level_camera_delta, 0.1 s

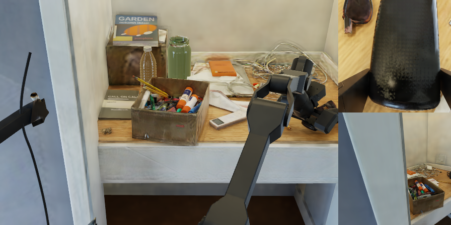R 432 594 1012, 55 75 38, 57 0 -82, 57. Camera 630, 0 48 88, 100 1 0

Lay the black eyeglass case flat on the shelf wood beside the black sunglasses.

R500505501500500500460
